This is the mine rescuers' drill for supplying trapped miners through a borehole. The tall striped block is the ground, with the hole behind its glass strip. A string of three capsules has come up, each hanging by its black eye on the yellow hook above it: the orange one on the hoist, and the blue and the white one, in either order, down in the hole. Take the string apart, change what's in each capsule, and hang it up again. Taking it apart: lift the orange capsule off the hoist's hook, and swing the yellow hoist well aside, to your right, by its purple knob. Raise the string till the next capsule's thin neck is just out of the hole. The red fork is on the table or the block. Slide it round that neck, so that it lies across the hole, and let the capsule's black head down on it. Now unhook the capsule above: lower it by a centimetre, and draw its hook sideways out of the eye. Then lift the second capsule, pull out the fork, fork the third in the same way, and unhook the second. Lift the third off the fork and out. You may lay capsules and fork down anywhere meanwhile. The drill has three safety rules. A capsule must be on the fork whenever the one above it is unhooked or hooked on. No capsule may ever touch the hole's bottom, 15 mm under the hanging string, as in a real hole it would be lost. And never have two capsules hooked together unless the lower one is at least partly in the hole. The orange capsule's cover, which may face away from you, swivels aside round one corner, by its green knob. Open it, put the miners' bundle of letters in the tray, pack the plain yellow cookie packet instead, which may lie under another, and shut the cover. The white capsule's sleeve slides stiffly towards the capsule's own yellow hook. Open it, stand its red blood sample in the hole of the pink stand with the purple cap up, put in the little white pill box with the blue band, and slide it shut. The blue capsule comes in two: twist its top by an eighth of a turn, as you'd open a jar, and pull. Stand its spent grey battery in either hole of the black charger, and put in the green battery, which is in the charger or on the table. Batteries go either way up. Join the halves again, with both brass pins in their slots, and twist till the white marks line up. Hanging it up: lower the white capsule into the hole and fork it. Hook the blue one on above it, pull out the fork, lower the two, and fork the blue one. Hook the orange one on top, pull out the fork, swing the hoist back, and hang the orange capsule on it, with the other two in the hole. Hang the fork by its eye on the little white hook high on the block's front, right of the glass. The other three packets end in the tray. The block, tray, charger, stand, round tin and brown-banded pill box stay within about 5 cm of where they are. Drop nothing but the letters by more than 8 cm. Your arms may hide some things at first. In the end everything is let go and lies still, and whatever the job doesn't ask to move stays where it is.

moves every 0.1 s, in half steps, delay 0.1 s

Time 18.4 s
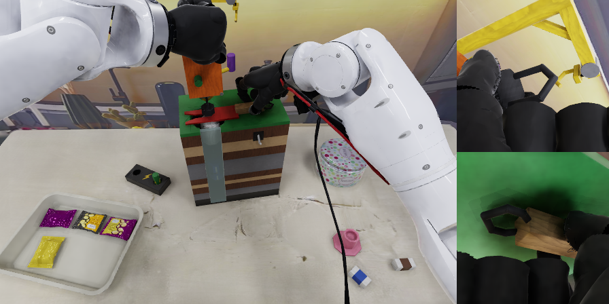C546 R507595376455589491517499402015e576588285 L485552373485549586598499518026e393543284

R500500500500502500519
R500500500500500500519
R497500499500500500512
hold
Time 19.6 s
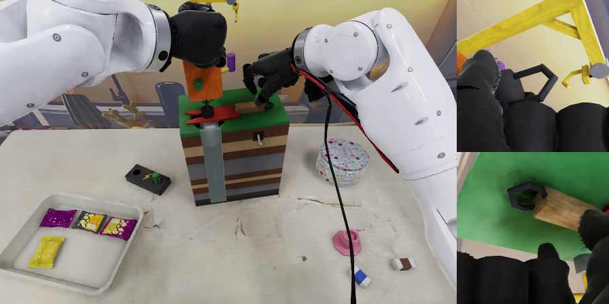C546 R512588377455589491517498401028e577585286 L485554373484550585598499519026e393544284

R512490505 L530512503
L528498504
L521488502
L511470503
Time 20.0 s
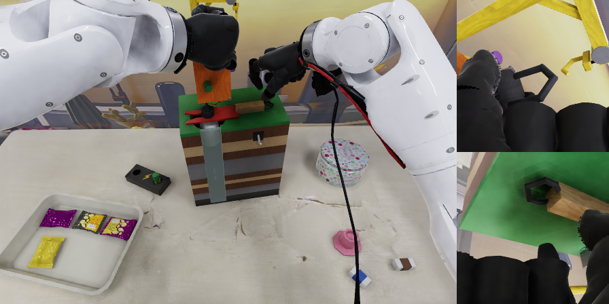C546 R514586378455589491516499401028e578584287 L490556374484550585598500519026e396544287

L507460502
L503474501e503476501
L502492499e500484500
hold
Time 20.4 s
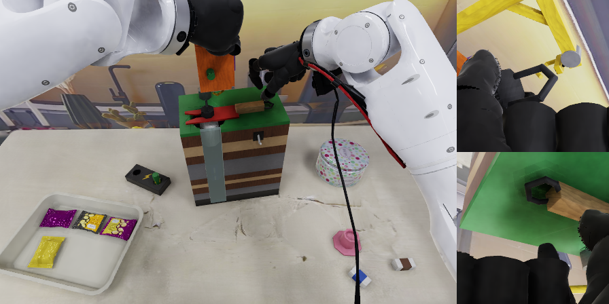C546 R514586378455589491517499401028e578584287 L491549374484550585598500519026e398541288

hold
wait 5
L504520478491498490490
L506538458481494479490
L511566434473490467490
